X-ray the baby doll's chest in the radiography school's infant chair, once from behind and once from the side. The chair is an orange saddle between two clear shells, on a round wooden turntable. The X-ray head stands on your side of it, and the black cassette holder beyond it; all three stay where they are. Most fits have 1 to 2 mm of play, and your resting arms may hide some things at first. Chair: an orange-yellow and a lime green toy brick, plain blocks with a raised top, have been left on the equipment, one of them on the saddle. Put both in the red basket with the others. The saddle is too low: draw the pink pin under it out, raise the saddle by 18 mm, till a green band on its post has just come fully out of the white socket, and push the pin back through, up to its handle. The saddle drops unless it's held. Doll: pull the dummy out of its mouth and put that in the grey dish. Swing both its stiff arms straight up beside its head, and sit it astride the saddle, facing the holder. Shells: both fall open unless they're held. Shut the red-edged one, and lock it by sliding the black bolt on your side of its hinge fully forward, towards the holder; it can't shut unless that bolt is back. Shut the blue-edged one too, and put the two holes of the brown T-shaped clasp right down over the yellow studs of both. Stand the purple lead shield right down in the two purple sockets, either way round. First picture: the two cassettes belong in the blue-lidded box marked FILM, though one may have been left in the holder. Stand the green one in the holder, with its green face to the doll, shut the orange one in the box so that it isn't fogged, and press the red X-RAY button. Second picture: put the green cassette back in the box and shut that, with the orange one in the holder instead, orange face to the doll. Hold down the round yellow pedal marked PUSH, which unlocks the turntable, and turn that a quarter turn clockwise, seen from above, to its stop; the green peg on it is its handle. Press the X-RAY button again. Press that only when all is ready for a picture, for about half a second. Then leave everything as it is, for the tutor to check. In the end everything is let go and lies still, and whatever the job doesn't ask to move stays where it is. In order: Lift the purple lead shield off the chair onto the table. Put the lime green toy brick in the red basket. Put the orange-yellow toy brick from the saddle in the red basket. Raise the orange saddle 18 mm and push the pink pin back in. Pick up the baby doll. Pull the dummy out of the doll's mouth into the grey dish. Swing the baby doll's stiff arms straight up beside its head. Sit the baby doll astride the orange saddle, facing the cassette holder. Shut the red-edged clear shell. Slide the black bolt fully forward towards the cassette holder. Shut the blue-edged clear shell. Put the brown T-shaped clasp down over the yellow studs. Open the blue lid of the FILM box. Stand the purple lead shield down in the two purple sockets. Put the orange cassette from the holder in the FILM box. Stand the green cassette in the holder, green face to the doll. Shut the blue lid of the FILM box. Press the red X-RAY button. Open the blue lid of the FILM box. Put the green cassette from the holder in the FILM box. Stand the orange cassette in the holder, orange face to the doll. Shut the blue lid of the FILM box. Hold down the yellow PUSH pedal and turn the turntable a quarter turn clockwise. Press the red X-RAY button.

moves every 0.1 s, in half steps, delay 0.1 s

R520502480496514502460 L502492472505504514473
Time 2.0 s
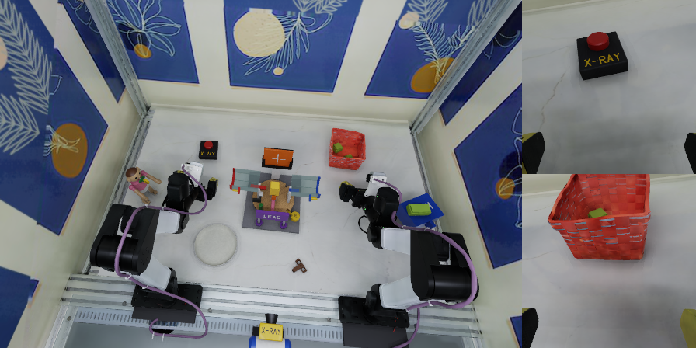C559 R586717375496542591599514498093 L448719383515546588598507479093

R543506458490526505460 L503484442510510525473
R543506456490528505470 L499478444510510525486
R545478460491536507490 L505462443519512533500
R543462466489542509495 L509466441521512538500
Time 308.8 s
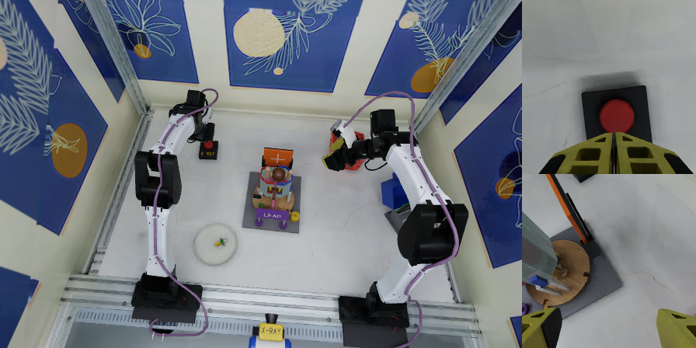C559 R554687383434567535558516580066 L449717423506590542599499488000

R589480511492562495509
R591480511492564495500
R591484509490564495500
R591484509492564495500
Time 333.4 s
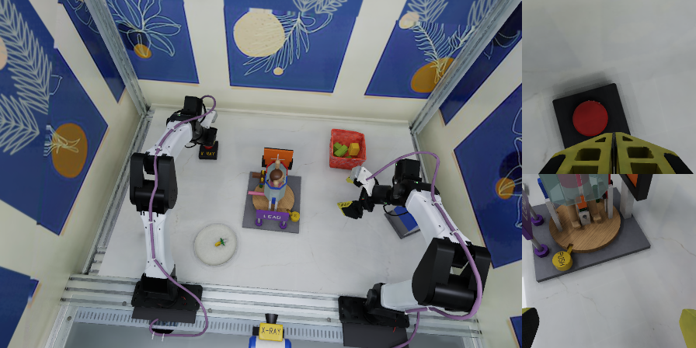C559 R565700356426557536544500590092 L454717421520586547596493472000

L475500508489476513500
L475502508489476513500
L474506500489480513500
L475508494491484511500
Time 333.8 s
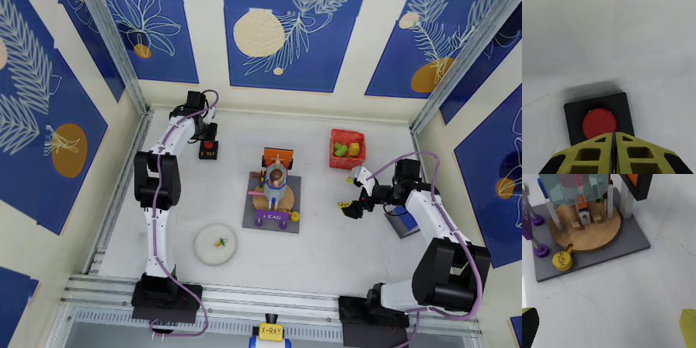C559 R565700356426557536544500590092 L453716424513588546598495481000

L479510490493488511500
L481508492495490508500
L483506493495492508500
L483506493495492508500
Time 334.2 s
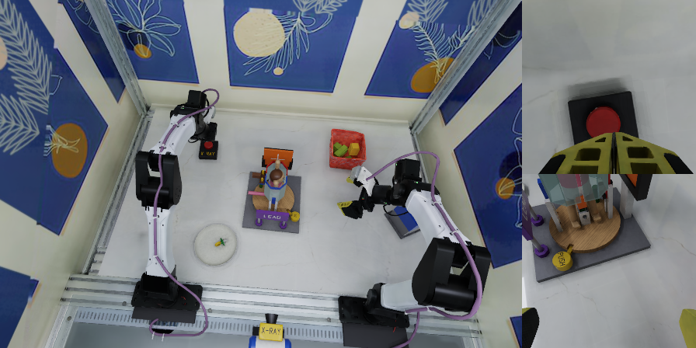C559 R565700356426557536544500590092 L452716424510589544599496484000

L486504495497494506500
L490502499498496504500
L494500500
hold
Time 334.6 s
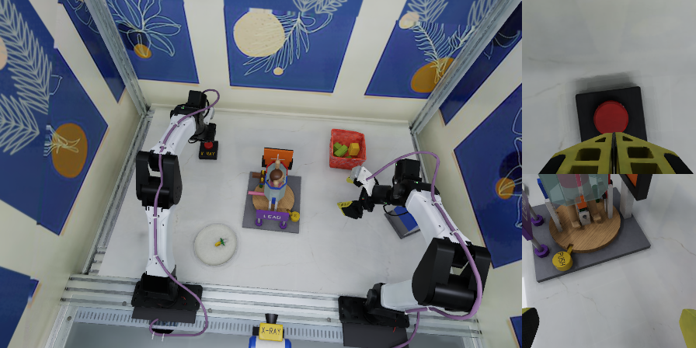C559 R565701356426557536544500590092 L450717423507590543599499487000

hold
hold
hold
L500530500494500500500
L500560500488500501500
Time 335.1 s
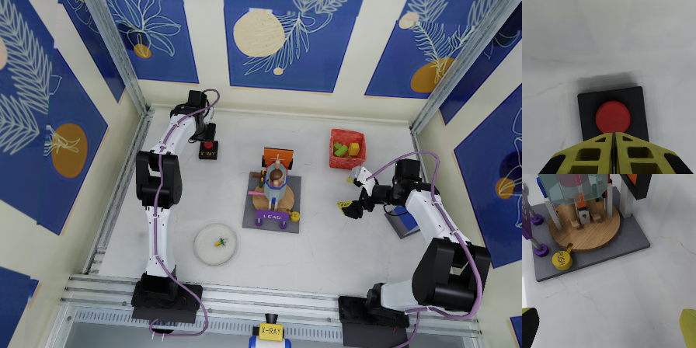C559 R565701356427558536544500590092 L450717423506590543599499487000

L500562500488500501500
L500564496488500501500
L500552498490500501500
L500528500
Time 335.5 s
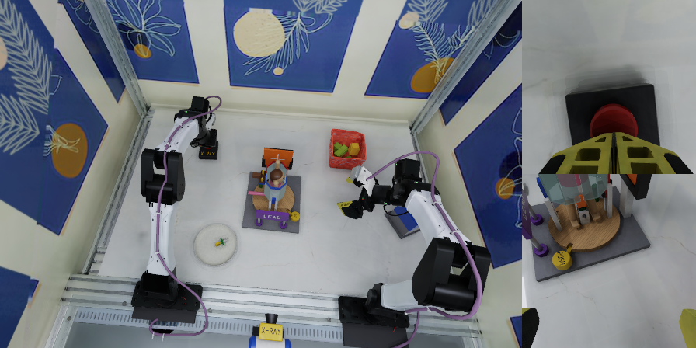C559 R565701356427558536544500590092 L450727423505593537599499487000

L500522500
L499524492
L499524492
L499524492
L499524492
L499484492502500500500
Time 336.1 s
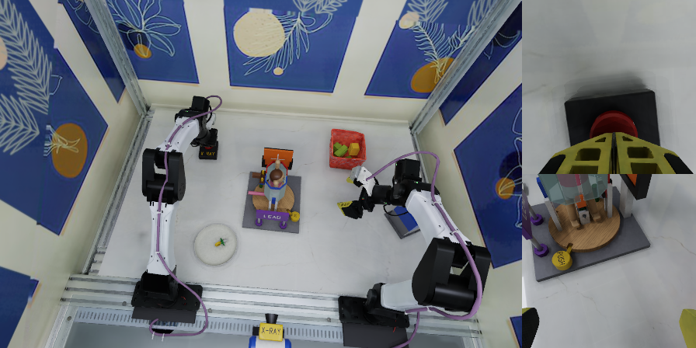C559 R565701356427558536544500590092 L450727424505593537599499487000

L499440492510500499500
L496412474506500500500
L495384458502500500500
L494362454
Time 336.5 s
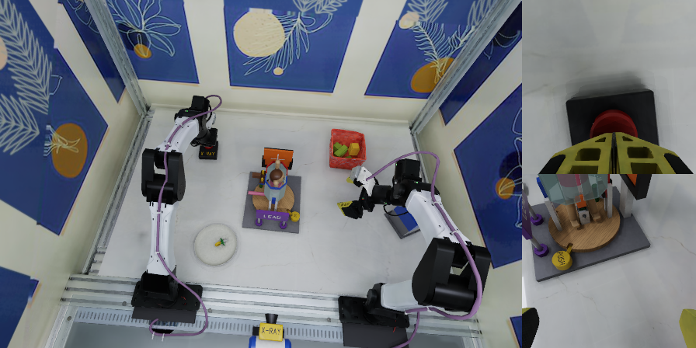C559 R565701356427558536544500590092 L450726423505593537599499487000

L495338464508500499500
L497352484516500499540
L499340490522500496540
L499334492522500496540
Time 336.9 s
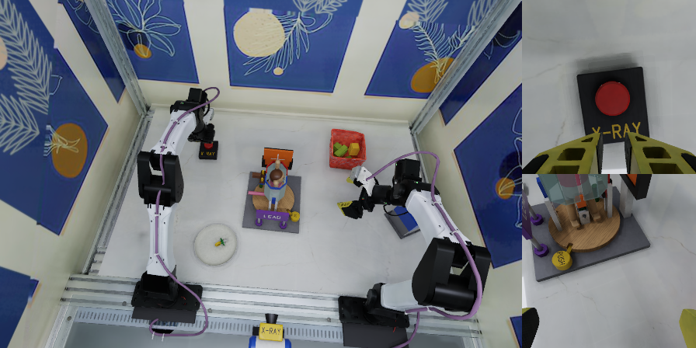C559 R565701356427558536544500590092 L449715419505594534599499487027

L500356494520500498540
L497384492518500499540
L497424482510500499526
L497436484510500499511
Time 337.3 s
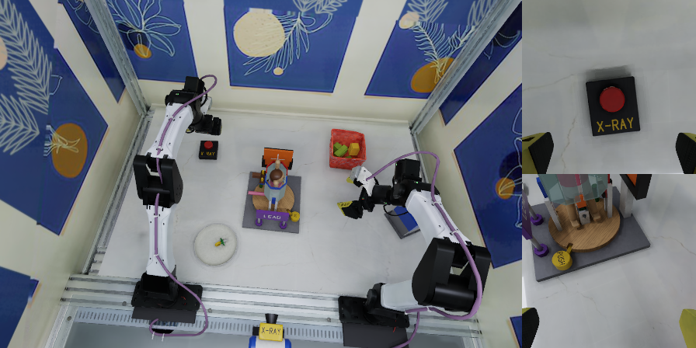C559 R565701356427558536544500590092 L449704420506592539599499487085

L497434490512500499500
L497432492514500499500
L497434492514500499500
L498442494512500499500
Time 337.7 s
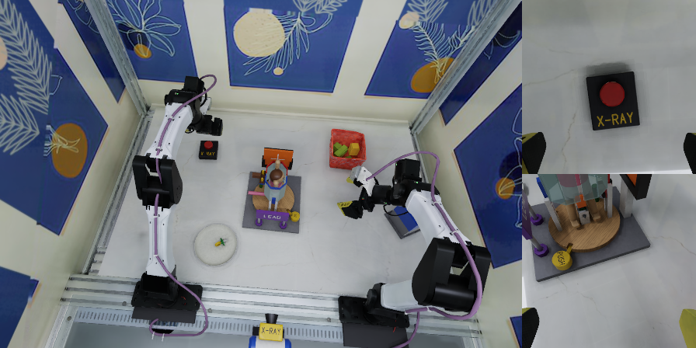C559 R565701356427558536544500590092 L449701419506592539599499487092

L498466496508500499500
L500496498
L500514500
L500518500
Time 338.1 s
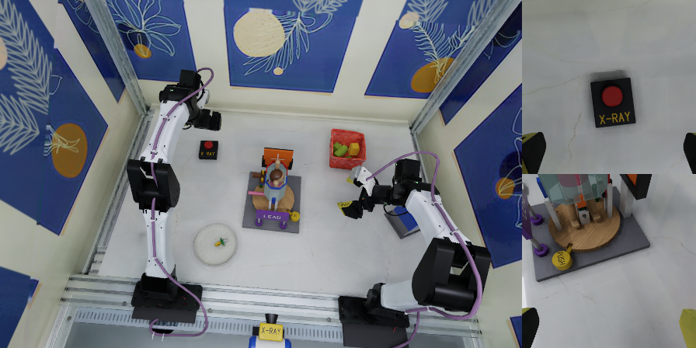C559 R565701356427558536544500590092 L449693418506590544599500487092

L500514502
L500512502
L500506504
L500506506
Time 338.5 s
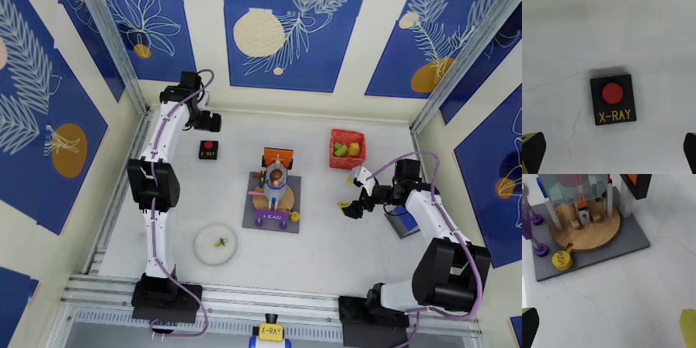C559 R565701356427558536544500590092 L449695418506590543599500487092

L500504506
L500504506
L500504506
L500504506
L500504506
L500504506
L500504504
L500504504
L500504504
L500506502
L500506502
hold
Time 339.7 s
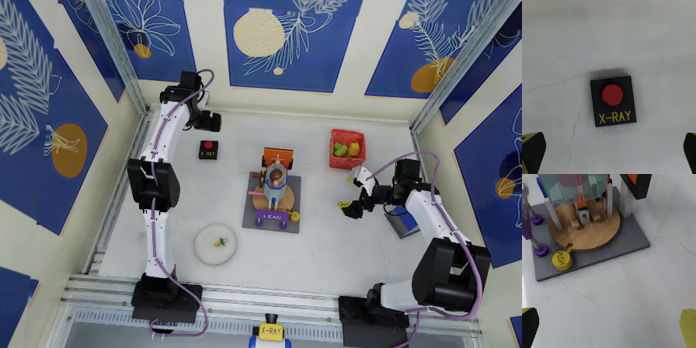C559 R565701356427558536544500590092 L449695418506590543599500487092

hold
hold
hold
hold
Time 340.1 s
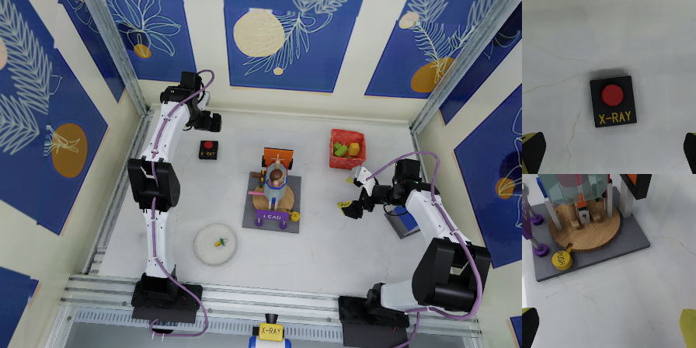C559 R565701356427558536544500590092 L449695418506590543599500487092

hold
hold
hold
hold
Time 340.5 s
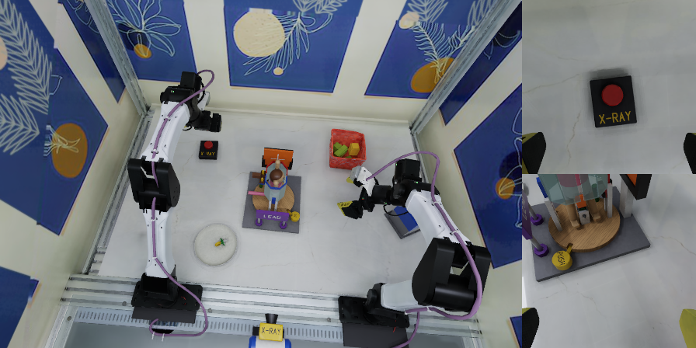C559 R565701356427558536544500590092 L449695418506590543599500487092

hold
hold
hold
hold
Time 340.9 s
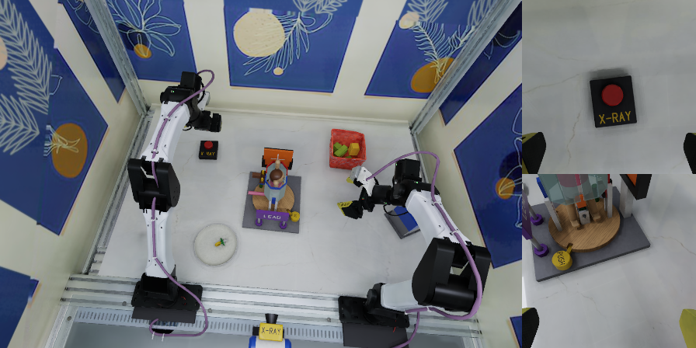C559 R565701356427558536544500590092 L449695418506590543599500487092

hold
hold
hold
hold
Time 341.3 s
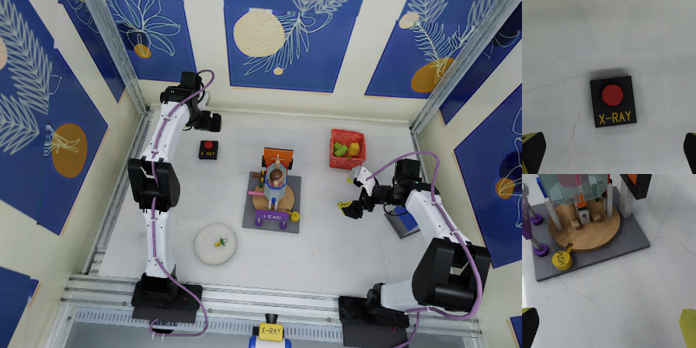C559 R565701356427558536544500590092 L449695418506590543599500487092

done
